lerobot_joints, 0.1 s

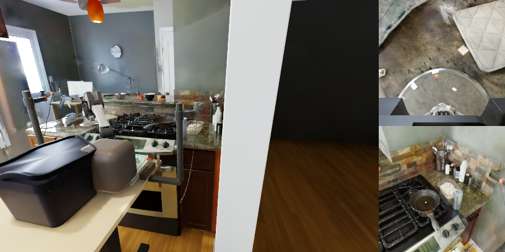R joints 49 144 134 -39 0 0, 398 463 57, 42 49 -76, 76 -65 0, 37. Camera -888 -706 493, 93 19 -31, 20 -98 0
{"j1.pos": 49.3, "j2.pos": 144.3, "j3.pos": 133.6, "j4.pos": -39.0, "j5.pos": 0.0, "j6.pos": -0.1, "grip.pos": 50}

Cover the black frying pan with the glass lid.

{"j1.pos": 49.3, "j2.pos": 139.9, "j3.pos": 141.2, "j4.pos": -48.4, "j5.pos": 0.0, "j6.pos": -0.1, "grip.pos": 0}
